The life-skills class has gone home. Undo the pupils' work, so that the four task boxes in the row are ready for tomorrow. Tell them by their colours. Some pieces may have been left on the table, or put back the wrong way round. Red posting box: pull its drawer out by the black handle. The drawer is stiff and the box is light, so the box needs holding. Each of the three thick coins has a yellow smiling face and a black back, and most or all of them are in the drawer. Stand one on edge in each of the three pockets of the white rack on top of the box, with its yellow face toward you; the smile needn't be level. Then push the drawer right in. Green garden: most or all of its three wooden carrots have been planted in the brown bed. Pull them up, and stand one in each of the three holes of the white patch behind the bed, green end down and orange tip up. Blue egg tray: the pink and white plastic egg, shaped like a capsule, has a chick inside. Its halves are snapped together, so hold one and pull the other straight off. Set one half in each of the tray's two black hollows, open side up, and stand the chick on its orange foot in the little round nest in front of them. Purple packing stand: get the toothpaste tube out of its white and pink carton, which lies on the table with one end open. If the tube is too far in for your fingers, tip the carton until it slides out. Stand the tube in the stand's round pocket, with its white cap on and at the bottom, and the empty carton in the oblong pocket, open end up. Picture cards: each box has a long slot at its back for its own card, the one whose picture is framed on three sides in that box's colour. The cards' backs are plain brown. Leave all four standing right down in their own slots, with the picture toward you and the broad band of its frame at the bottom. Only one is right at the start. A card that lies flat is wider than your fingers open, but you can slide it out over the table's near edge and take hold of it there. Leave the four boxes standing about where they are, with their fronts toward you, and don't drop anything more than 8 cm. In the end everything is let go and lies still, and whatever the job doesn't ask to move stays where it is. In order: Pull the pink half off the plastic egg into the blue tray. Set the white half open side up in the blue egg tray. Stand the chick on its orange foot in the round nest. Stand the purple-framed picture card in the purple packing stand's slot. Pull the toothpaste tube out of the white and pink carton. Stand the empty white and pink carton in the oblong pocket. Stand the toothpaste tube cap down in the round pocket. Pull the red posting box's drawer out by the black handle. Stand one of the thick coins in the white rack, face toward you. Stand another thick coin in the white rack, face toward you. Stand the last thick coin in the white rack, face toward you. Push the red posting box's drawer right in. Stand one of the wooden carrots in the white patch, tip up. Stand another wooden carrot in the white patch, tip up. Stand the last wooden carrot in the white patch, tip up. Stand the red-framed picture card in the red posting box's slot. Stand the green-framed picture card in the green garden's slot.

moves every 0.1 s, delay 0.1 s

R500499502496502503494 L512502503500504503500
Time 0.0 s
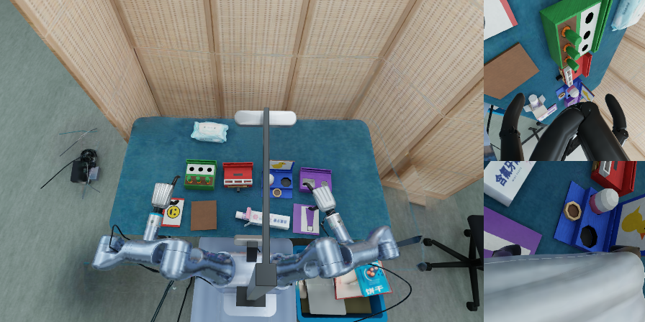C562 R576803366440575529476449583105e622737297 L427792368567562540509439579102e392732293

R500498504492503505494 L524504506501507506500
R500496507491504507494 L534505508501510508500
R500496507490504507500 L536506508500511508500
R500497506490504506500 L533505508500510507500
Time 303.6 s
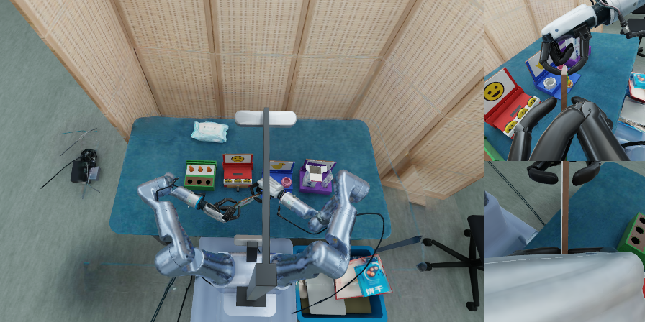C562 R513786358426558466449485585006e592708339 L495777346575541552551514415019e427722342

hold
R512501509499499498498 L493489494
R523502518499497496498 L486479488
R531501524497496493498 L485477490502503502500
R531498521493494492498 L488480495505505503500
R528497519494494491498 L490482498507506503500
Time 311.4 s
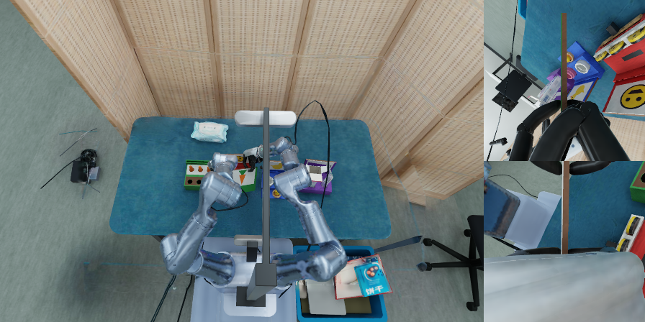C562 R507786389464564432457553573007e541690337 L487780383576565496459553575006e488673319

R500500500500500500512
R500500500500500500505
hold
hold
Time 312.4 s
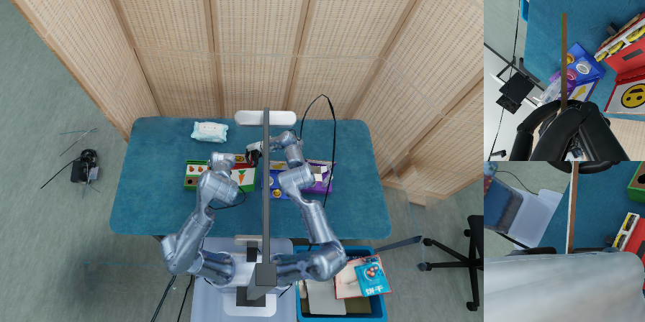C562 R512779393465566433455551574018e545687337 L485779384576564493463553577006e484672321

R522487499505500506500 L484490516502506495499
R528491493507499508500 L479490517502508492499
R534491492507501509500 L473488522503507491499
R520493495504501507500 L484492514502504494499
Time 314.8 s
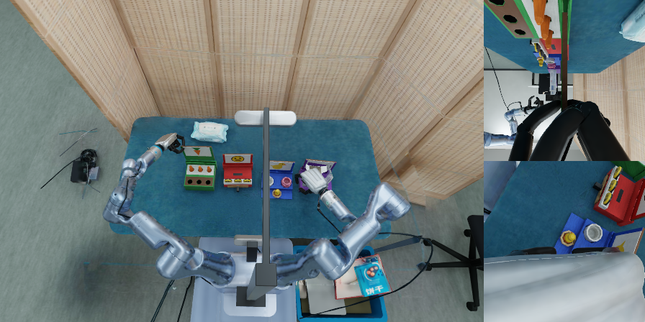C562 R564783367447585506463471588018e614700319 L430788418589545497503501600006e402711324

R507513488505507500500 L501505501
R510514489505506497500
R511516487503506497500
R509512490504505498500
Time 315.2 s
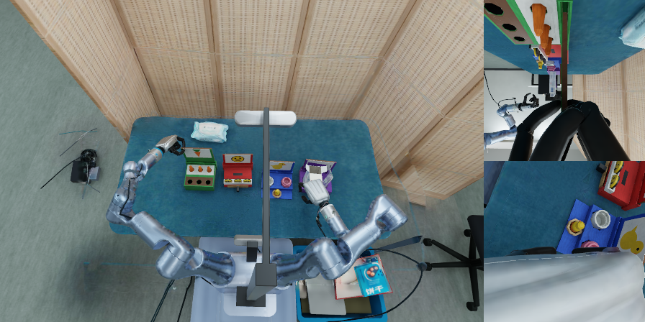C562 R567788362450585515469466589018e618713316 L430789418590545498502501600006e403714324

R506509493503504499500
R505507495502503499500e500514498
R505505496501503498500
R505505496501502498500
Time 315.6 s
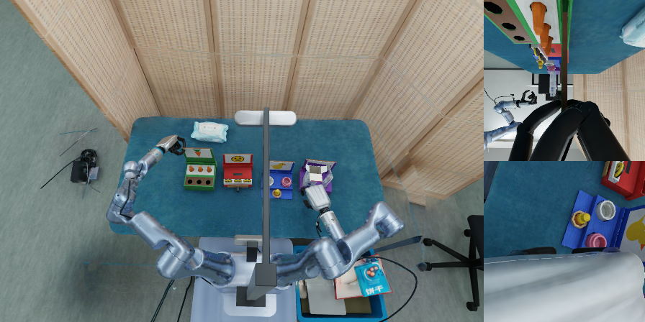C562 R569792359453586521473464589018e620721313 L431789418590544497503501600006e403714324

R504505496501502499500
R505505496
R504505496501502499500
R505504497501502498500
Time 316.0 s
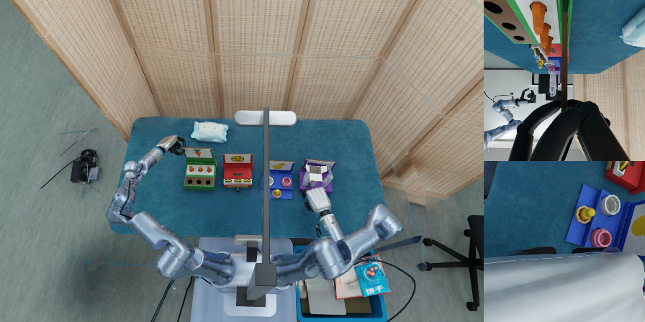C562 R571794358456587523474463589018e620724311 L431789418590544497503501600006e403714324

R502502498
hold
hold
hold
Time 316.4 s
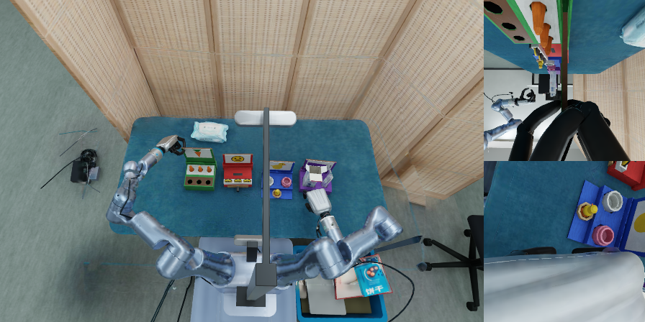C562 R571795357457587524475463589018e620725311 L431789418590544497503501600006e403714324

L500503499
L499506499500499498499
L499507500
L499506500
L500505500
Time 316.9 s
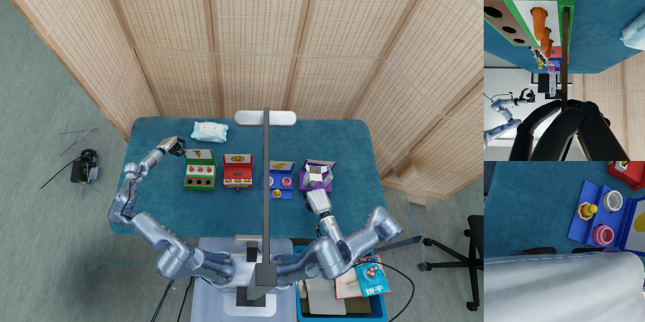C562 R572795357457587524475463589018e620725311 L431792418590543498502501600006e403717324

L498505501
L498504500500500501499
L498503499499500503499
L501503500500500504499
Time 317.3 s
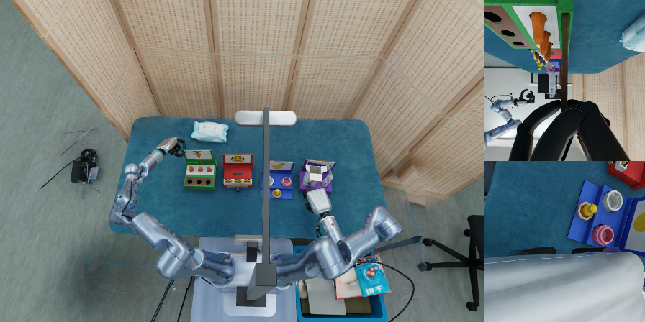C562 R572795357457587524475463589018e620725311 L430793418590543498502501600006e403718324

L503505499500500506499
L502506499
L500506500
L499506500
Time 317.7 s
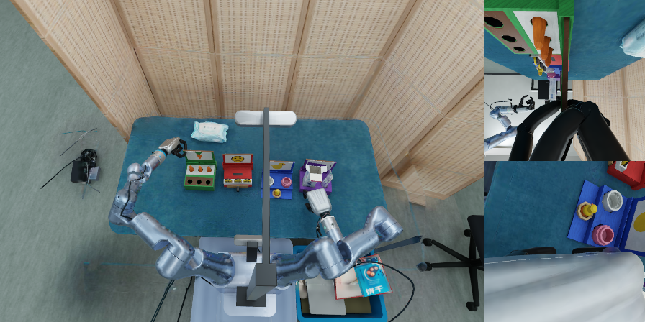C562 R572795357457587524475463589018e620725311 L431796418588548498502501600006e403718324

L499506500
L499506500
L500505500
L500503500
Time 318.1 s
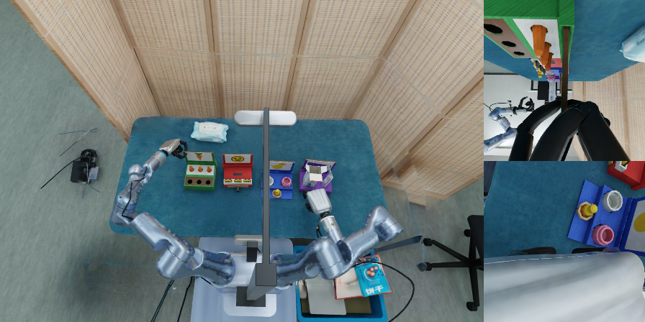C562 R572795357457587524475463589018e620725311 L431798418588548498502501600006e403719324

hold
hold
hold
L499500500500500500523
L499500500500500500523
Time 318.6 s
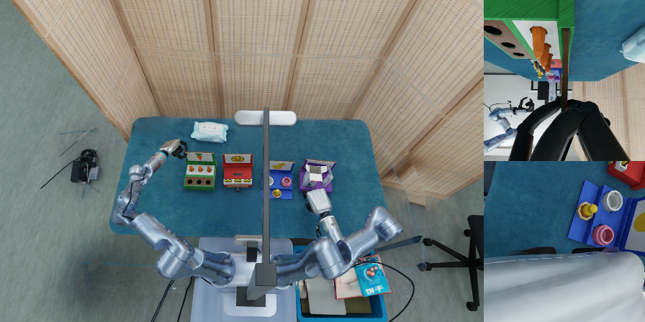C562 R572795357457587524475463589018e620725311 L431798418588548498502501600007e403720324

L499500500500500500512
hold
hold
hold
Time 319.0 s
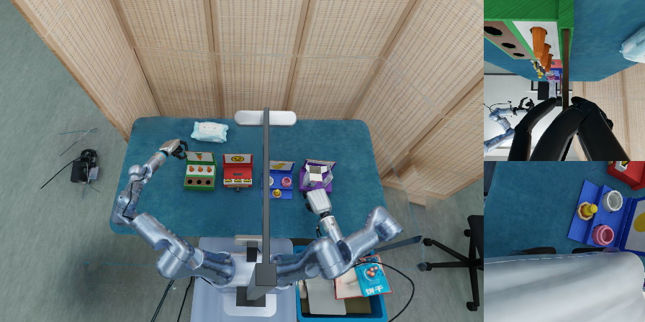C562 R572795357457587524475463589018e620725311 L431798418588548498502501600019e403720324

hold
R500500500500500500522 L494488500
R500500500500500500522 L489477501
R500500500500500500531 L480472498501501501511
R500500500500500500524 L477474493500502501511
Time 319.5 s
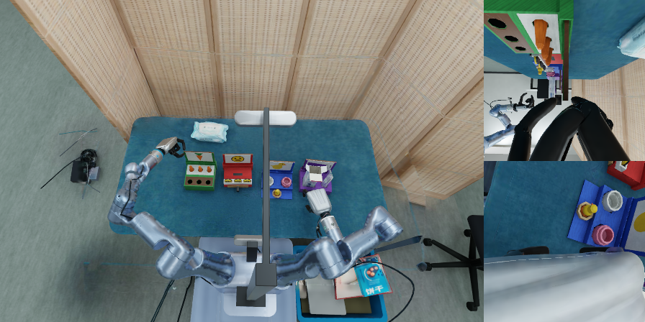C562 R572795357457587524475463589041e620725311 L428792418588547498502501600021e403715324

R500500500500500500512 L477479492499502502506
R500500500500500500524 L477484487501503503518
R500500500500500500524 L477488481502504502517
R500500500500500500513 L471491477502504502509
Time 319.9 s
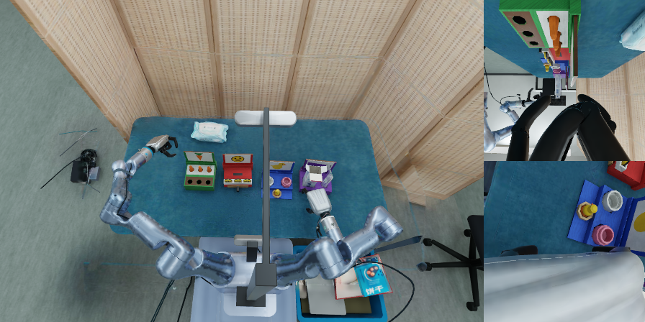C562 R572795357457587524475463589070e620725311 L419784414587549495506501600038e401709321

R500500500500500500505 L481494486502502502500
R500500500500500500523 L485494483504501501514
R500500500500500500523 L484491477507502501514
R500500500500500500512 L476489473508501501507
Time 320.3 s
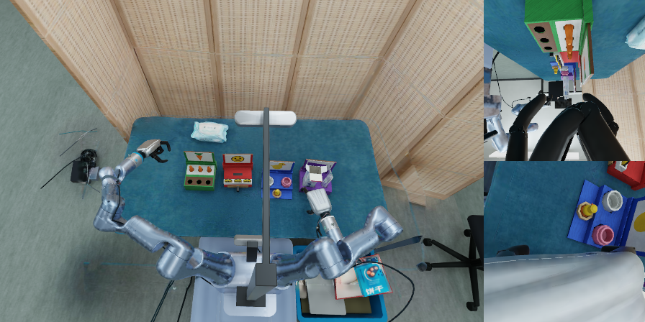C562 R572795357457587524475463589090e620725311 L411782406585552494510496599050e397708316

L486492483505501500500
L486494483506500501513
L482493478509499503513
L475494473508497503507
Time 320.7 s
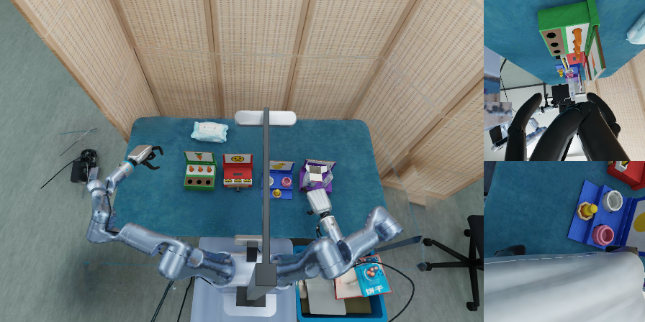C562 R572795357457587524475463589095e620725311 L402779395583556499511485598062e393708306

L485495484505498501500
L484497486505497502511
L479498481506495504511
L472500475505493504506
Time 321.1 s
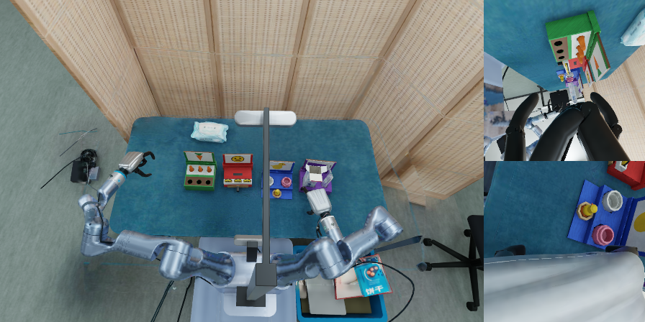C562 R572795357457587524475463589095e620725311 L396778389581559506509478597068e390708297

L482498485503496502500
L484501486504494502511
L480504481506492505511
L474509474505489504507
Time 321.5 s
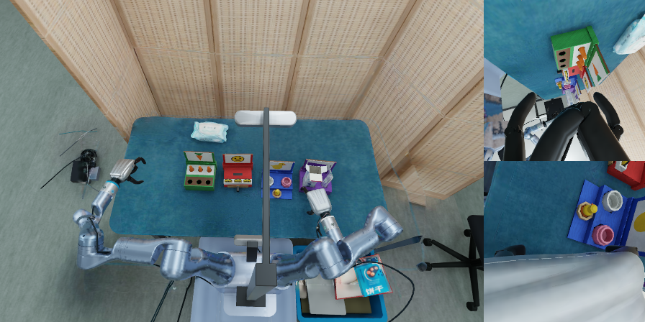C562 R572795357457587524475463589095e620725311 L387779381576563516503472596076e389709288

L476512476505489505512
L479515477505488506511e501511475
L485514481504490504506e502510480
L489514484503491503512
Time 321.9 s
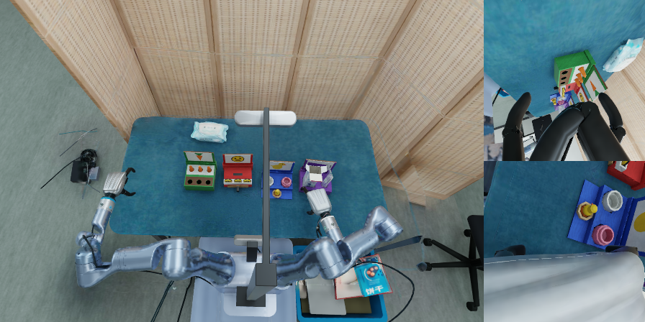C562 R572795357457587524475463589095e620725311 L378785371567568531491465593087e389713277

L491513488503492505511
L492512489503493503506
L493510491503495502500
L494507494502496503500
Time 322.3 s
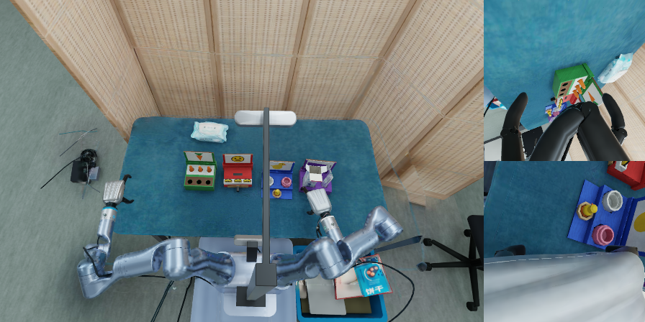C562 R572795357457587524475463589095e620725311 L374790366559570540484461591095e390718271

L495505496501496502500
L497504496501497501500
L497505496501497502500
L496504497501497502500
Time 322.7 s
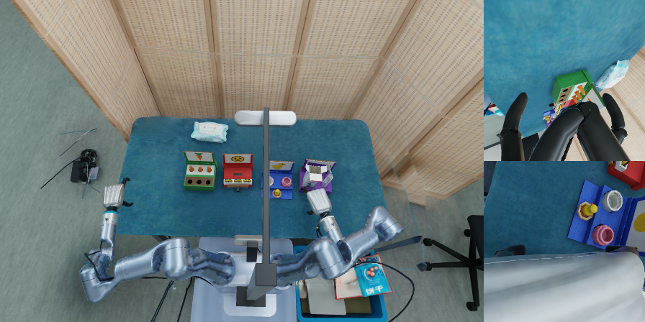C562 R572795357457587524475463589095e620725311 L373793364554572544482459589095e391722268

L497504497501497501500
L497504497501498502500
L498502498
hold
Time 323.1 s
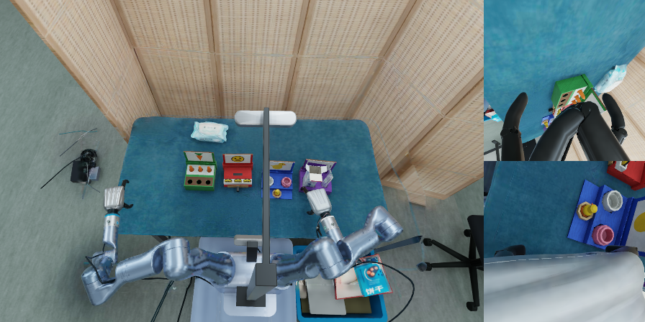C562 R572795357457587524475463589095e620725311 L372795363551572546480457588095e392724267

hold
hold
hold
hold
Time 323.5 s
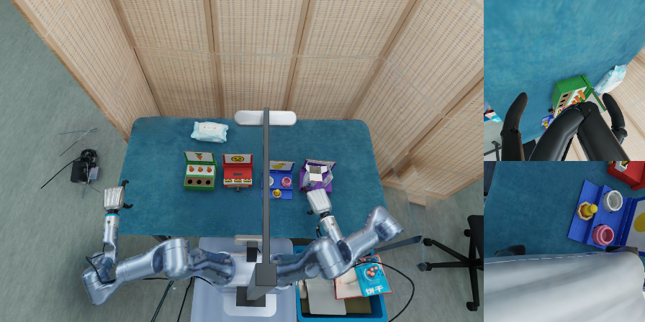C562 R572795357457587524475463589095e620725311 L372795363551572546480457588095e392724267

hold
hold
hold
hold
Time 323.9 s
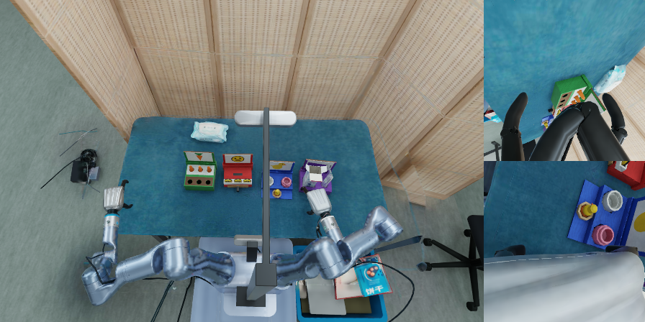C562 R572795357457587524475463589095e620725311 L372795363551572547480457588095e392724267

hold
hold
hold
hold
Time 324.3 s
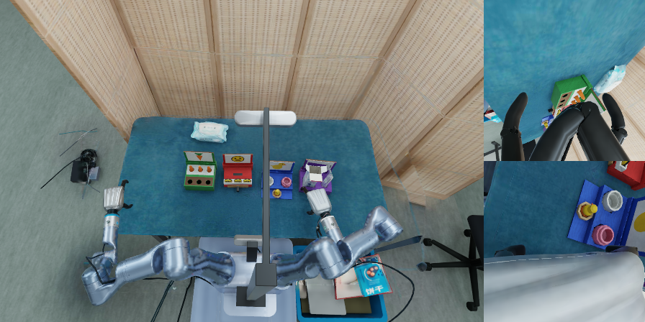C562 R572795357457587524475463589095e620725311 L372795363551572547480457588095e392724267

done
